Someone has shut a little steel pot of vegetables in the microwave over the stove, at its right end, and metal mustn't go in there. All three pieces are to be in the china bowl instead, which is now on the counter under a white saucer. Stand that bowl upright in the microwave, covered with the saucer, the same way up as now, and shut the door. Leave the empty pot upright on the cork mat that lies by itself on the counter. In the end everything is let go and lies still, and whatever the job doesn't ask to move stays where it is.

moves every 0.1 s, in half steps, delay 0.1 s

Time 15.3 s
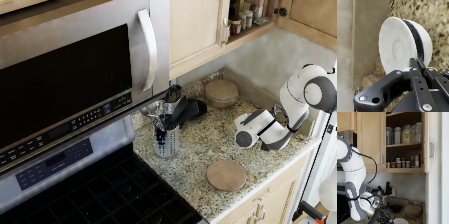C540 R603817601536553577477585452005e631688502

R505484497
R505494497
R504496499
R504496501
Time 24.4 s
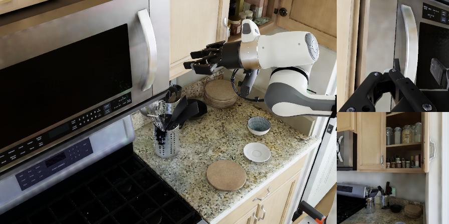C540 R510653495415537539459504409051e670667438

R459470494498490507500
R467484500499492502500
R474492502
R476494504
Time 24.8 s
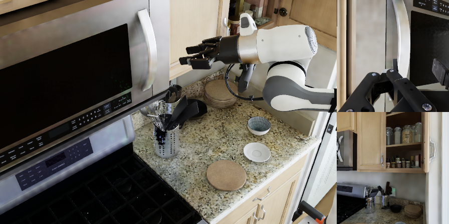C540 R507649493413534535463500407056e668666441

R478494503
R478494503
R480496503
R484496504
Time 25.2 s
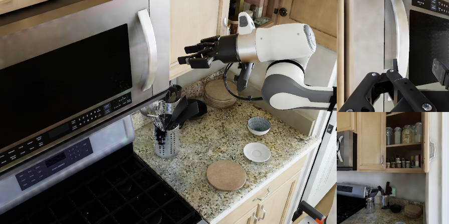C540 R506648493412534533465500406056e667666442

R490498502
hold
hold
R506500499
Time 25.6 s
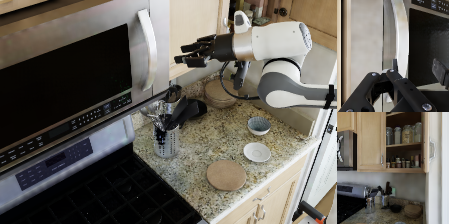C540 R504648494412535532465500406056e665665443

R506500499
R506500499
R506500499
R506500499
R506502499
R504502499
R504504499
R504504499
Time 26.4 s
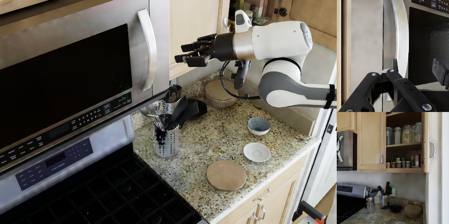C540 R504647494412534532465500406056e665665443

R502506500
R493510504
R484512508
R458520523
R433526535
R430524534
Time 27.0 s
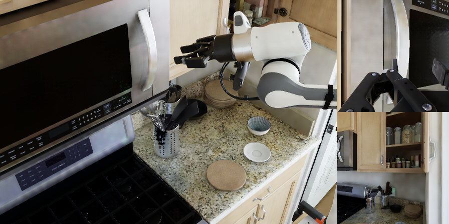C540 R503649495412535532465499406056e664665443

R417522537
R409518539
R423506532
R425506529
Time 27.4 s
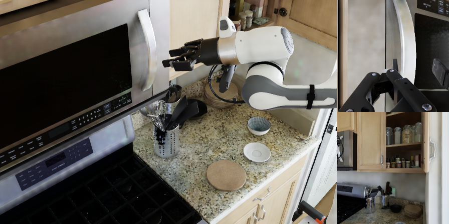C540 R494655500412536532465499406056e656664445

R426504527
R434502523
R441500521
R456496515
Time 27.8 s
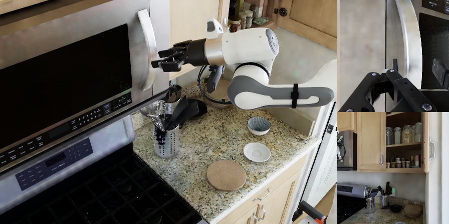C540 R486658503412536532465499406056e648663448

R468492510
R477488506
R483488504
R484488504
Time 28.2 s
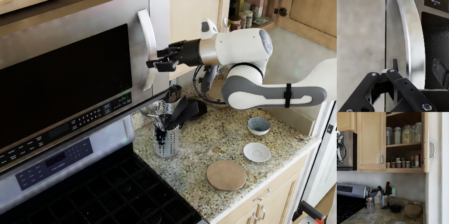C540 R483658504412535532465499406056e645663448

R484490504
R486494503502500501460
R488498503502500501460
R492500502500500502460
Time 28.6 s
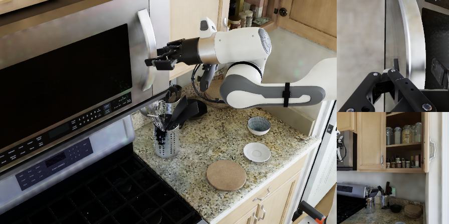C540 R482657504412535532465500406049e644663449

R498500500500500500460
R502498500500500500465
R501498498500500500470
R501498498500500500470
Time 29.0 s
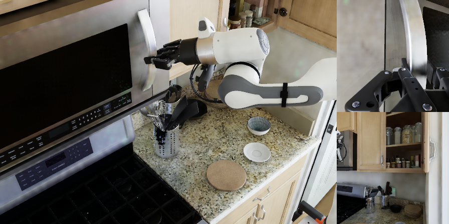C540 R481657505412534533465500406031e643663449

R501498498500500500470
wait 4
R507498488
R513498478
R527498452500504500490
R542498428
R543498425
R548498412500502500490
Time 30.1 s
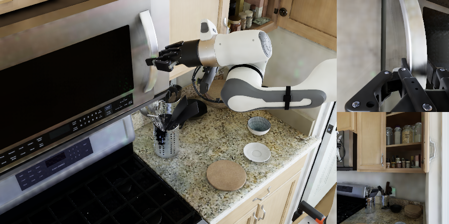C540 R483657502412534534464500407031e645663447

R550498403500504500490
R552498394
R552498388500504502490
R549498385
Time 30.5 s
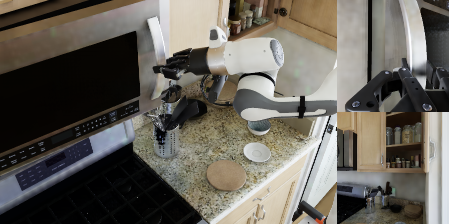C540 R489657491413535535462500407030e653663442

R547498385500504502490
R544498386502504501490
R540498387503506503490
R535498392503506503490
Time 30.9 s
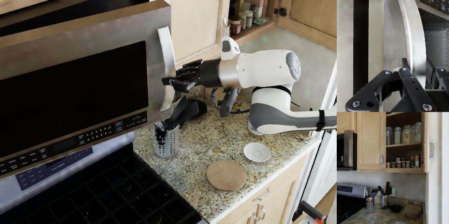C540 R495657476414536537461499408029e661665435

R531498395503506503490
R528498396503506503490
R525498401503506503490
R521500402503506503490
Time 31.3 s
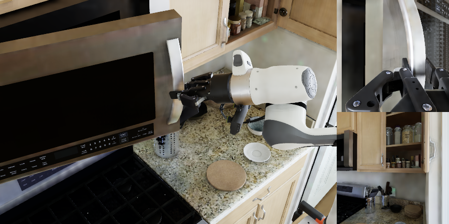C540 R500657460415536538459499409028e667668428

R519500404503508503490
R516500407503508503490
R515500410503510503490
R512500415502510501490
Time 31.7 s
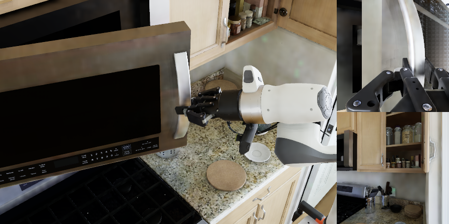C540 R504657444415535539458499409027e670670422

R509500419502512501490
R507500422502512501490
R504500425502512501490
R504500425504514501490
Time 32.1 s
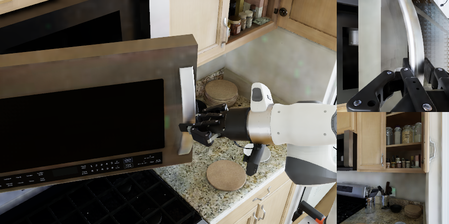C540 R505657428415535540457499410025e671672418

R500500426504514501490
R499500430504514501490
R499500438502514500490
R498500459502514500490
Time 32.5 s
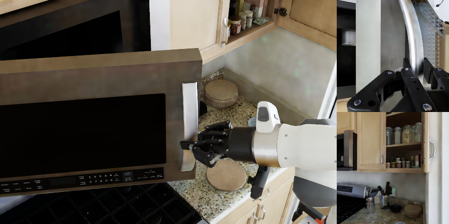C540 R506657413416534541456499410024e670673413

R499500471502514500490
R499500480502512500490
R498500484502512500490
R499500486502512501490
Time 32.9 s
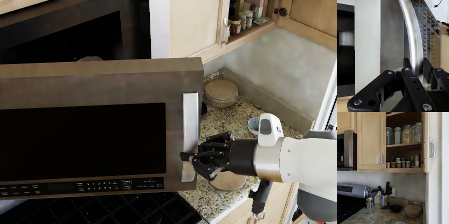C540 R505657405416535543454499411023e667674411

R500500490504512501490
R499500494504510501490
R499500496504510501490
R500500498502510501490
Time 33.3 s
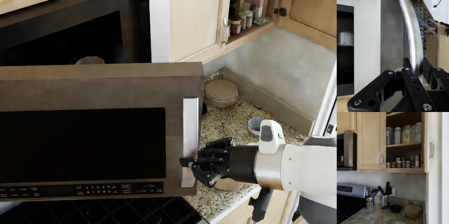C540 R505657401417535543454499411023e666674410

R499500496502512501490
R500500500502512500490
R501500506502510501490
R500500510502510501490
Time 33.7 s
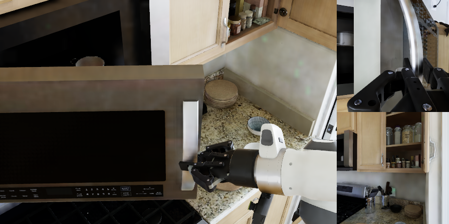C540 R505657399417535544453499412023e665674409

R501500514502510501490
R501500514502510501490
R501500514502510501490
R502500516502510501490
R502500518502508501490
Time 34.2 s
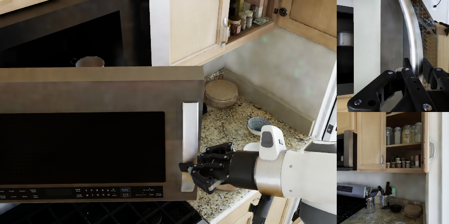C540 R505657398417535544452499412023e664674408

R503500520502508500490
R502500518
R501500512
R500500506
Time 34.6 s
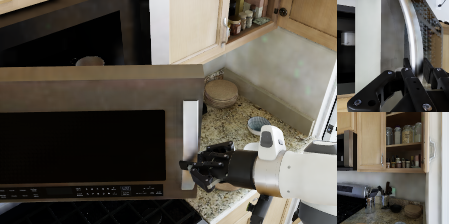C540 R505657400419535547449500414024e664674408

hold
hold
hold
R500500500500498502517
R500500500500498500517
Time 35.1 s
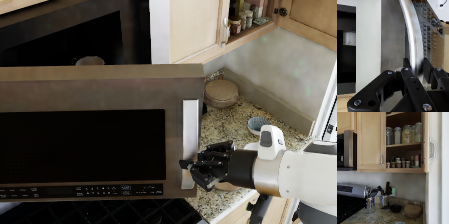C540 R505657400419534548449500414024e664674408

R500500500500498500517
R499504496500498500511
R499506488
R499506488
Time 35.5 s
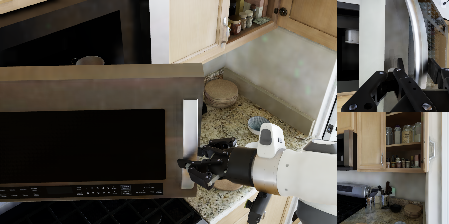C540 R505656402420533550447500415041e664675407

R499508488
R499508488
R497508488
R498508490
R497506495
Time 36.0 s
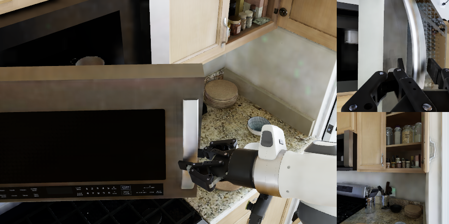C540 R505656401420533549448501415041e664675407

R497504497
R508502492
R519500487
R552500477500500498500
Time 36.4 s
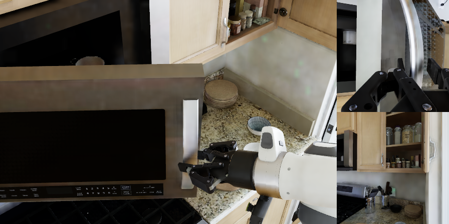C540 R505657400419533548449501414041e665675407

R582498473501502496500
R609496524518510481500
R625492578535516467500
R621488630550520452500
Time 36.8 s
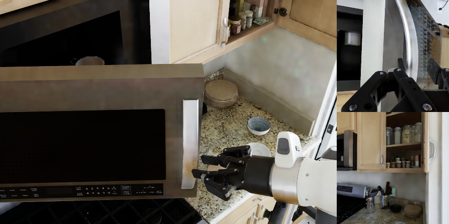C540 R515657397421535550449506414041e670676408

R611488662556522445500
R588490680566514436496
R571492686573506428495
R535496683579490418492
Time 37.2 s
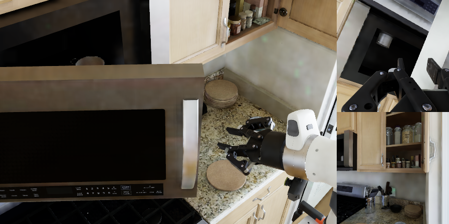C540 R530655419436538567449543426038e677677411

R507498676580478410495
R474502661581464403493
R446504647578454400500
R428504642576448399500
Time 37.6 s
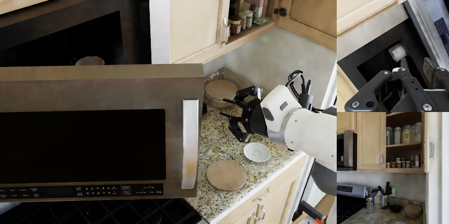C540 R531654446445535576485585450030e677675417

R421504637576446399500
R414502633576446399500
R409500630576446401500
R392500622575444405500
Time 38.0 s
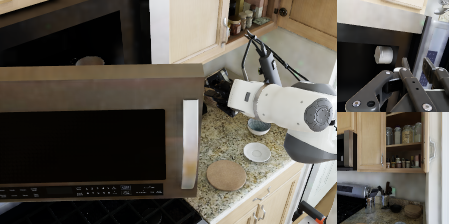C540 R520656468443535574541590488028e671669427

R376494615576442409500
R353490603572440418500
R334490593570440425500
R317490577564442434500
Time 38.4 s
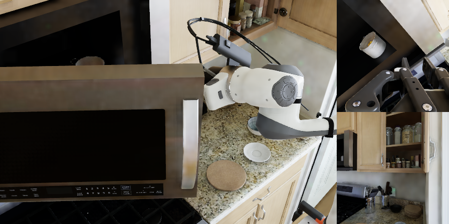C540 R504658485437536569573559535028e659665436

R306490565560442444500
R304488549552446454500
R307488538544448462500
R330484528534456471500
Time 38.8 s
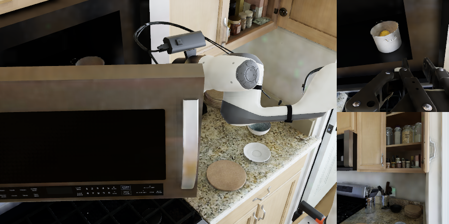C540 R478660494429537560569522569028e639664445

R351482523530464478500
R388478516521474486500
R419478512516482492500
R451476508509490496500
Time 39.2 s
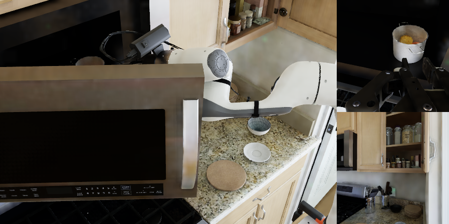C540 R459661497423538551556503582028e622667451

R473476507506494499500
R484478504
R492482502
R494486501
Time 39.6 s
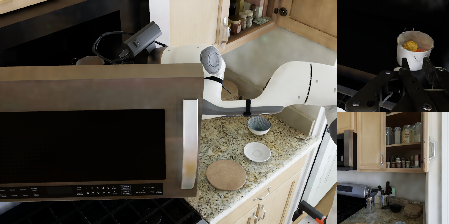C540 R455660497422537550554500584028e617669452

R494490501
R495492503
R495496503
R497500503
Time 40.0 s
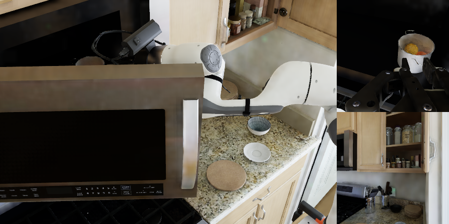C540 R454659497421537549553500585028e616669452

hold
hold
R504500501
R504500501
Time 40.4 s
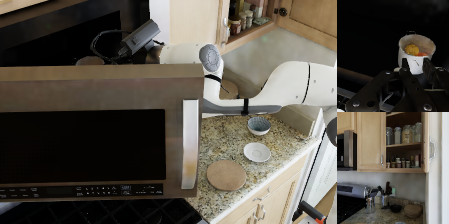C540 R454659498421537549553500585028e615670452

R504500499
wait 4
R493504504
R482506509
R448514521
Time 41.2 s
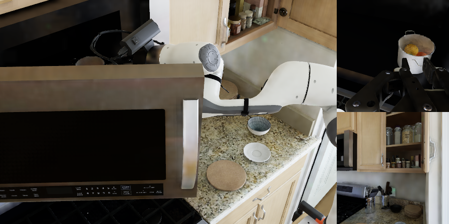C540 R454659498422538550553500585028e615670453

R416522534500496500500
R387530543
R369534551500494502500
R377532551
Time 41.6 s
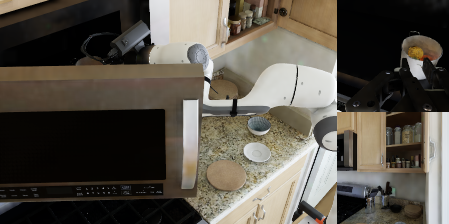C540 R445662501422539549552499585028e606675455

R391528550499496504500
R415524546500498506500
R434518541500498506500
R451518535
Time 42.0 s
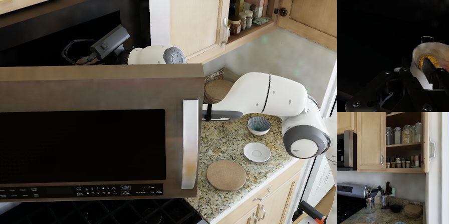C540 R431669506421539547551499586028e591687460

R460518529
R472510521
R483504515
R490502511
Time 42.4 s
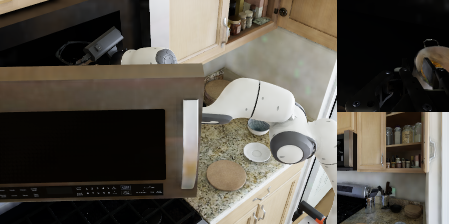C540 R426671509421538547551499586028e585694462

R494502510
R496502507
R496502507
R498502507
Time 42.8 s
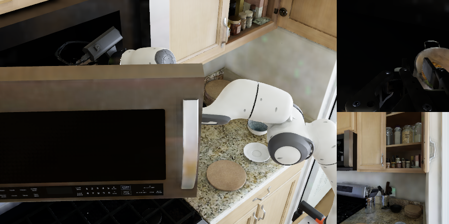C540 R426671510420538547551500586028e583696462

R497500505
hold
hold
hold
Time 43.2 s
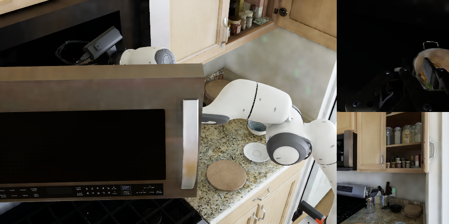C540 R425671511420538547551500586028e583697463

hold
hold
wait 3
R502500500500500500472
R502500500500500500472
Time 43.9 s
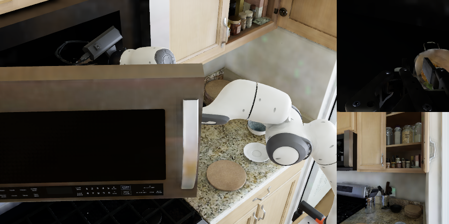C540 R425671511420538547550500586027e583697463

R502500500500500500474
R502502500500500500484
R502502500500500500493
R502502500500500500493
